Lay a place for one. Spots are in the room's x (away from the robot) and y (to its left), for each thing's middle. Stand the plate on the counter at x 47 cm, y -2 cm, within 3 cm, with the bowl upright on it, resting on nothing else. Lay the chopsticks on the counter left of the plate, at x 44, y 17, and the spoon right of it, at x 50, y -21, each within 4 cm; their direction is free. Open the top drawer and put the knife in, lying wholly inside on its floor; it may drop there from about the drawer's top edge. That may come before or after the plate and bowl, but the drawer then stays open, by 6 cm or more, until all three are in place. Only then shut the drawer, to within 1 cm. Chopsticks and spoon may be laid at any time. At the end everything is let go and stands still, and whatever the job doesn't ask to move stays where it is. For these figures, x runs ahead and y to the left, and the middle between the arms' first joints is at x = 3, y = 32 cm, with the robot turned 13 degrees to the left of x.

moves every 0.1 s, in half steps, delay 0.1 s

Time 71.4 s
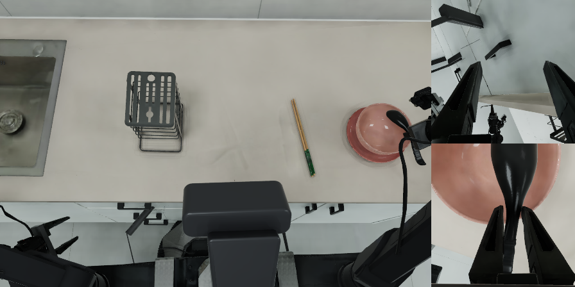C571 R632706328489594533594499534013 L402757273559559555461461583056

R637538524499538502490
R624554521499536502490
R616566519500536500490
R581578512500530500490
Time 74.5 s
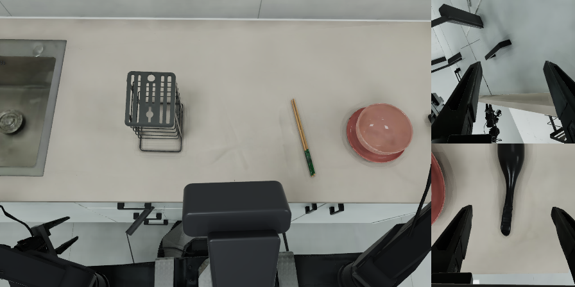C571 R662707333501594533600499498069 L402757273559559555461461583056

R503496499
R503496499
R503498499
R503496499
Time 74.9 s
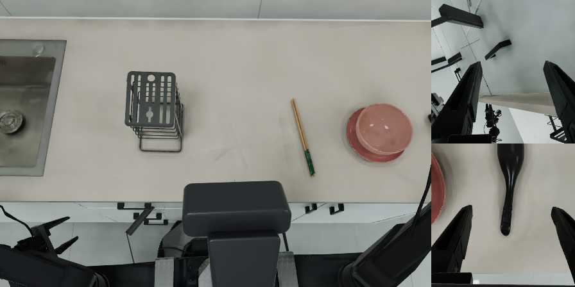C571 R662707333501594533600499498069 L402757273559559555461461583056

R504496500
R503496502
R503496499
R502498501
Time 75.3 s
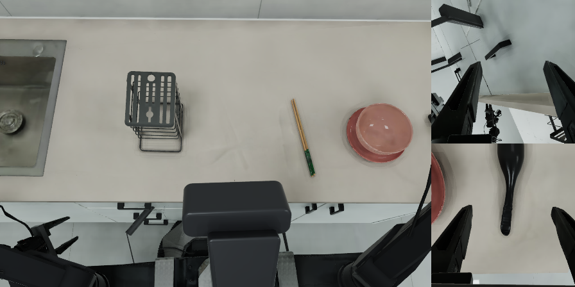C571 R662707333501594533600499498069 L402757273559559555461461583056

R503498502
R503496499
R503496499
R503496502
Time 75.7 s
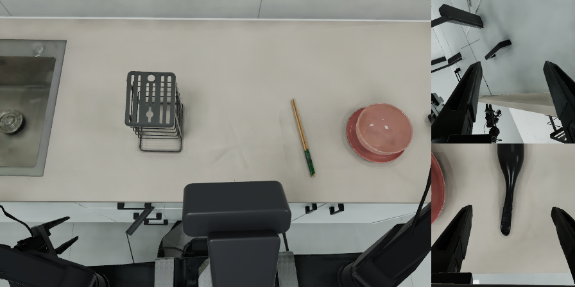C571 R662707333501594533600499498069 L402757273559559555461461583056

R503498502
R502498501
R503498499
R503496499
R502496501
R503496502
R503496502
R503496502
done
